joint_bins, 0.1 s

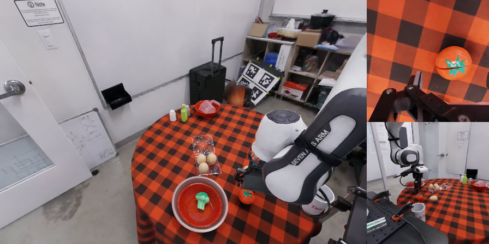R joints 16 33 -5 -142 20 174 51, 443 60 82, 0 0 -100, 86 51 0, 82. Camera 366 445 674, 59 -51 -63, -69 -73 -5

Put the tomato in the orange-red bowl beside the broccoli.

126 135 130 132 129 132 127 252
